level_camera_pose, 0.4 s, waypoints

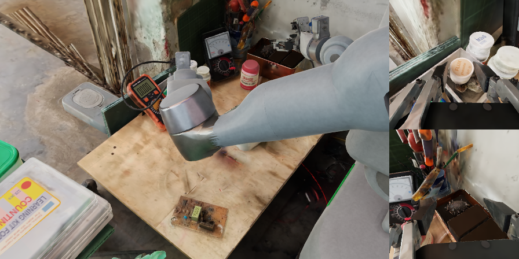R 288 701 1044, -33 41 85, 93 0 36, 81. L -54 795 963, -8 56 83, 100 0 9, 43. Camera 864, -1 75 67, 100 1 0
R572675511467541585593500536081 L487699491492556583600500509043

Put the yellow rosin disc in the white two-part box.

L488690481489563577599498516043
